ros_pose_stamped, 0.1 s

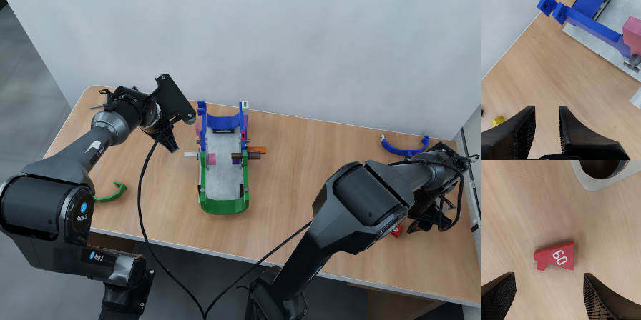R 245 -398 59, 0 1 -100, -39 -92 -1, 61. L 338 173 142, 51 10 -85, -56 -72 -42, 23. Camera -178 -117 807, 56 11 -82, 20 -98 1
right_pose: {position: {x: 0.2446, y: -0.3979, z: 0.0588}, orientation: {x: -0.980, y: 0.201, z: 0.000, w: 0.004}}
right_gripper: {position: 0.0611}
left_pose: {position: {x: 0.3376, y: 0.1728, z: 0.1421}, orientation: {x: -0.897, y: 0.349, z: -0.231, w: 0.144}}
left_gripper: {position: 0.0229}

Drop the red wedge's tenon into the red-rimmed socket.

right_pose: {position: {x: 0.2463, y: -0.4006, z: 0.0465}, orientation: {x: -0.980, y: 0.201, z: -0.002, w: 0.003}}
right_gripper: {position: 0.0620}
left_pose: {position: {x: 0.3376, y: 0.1726, z: 0.1418}, orientation: {x: -0.897, y: 0.348, z: -0.231, w: 0.144}}
left_gripper: {position: 0.0215}
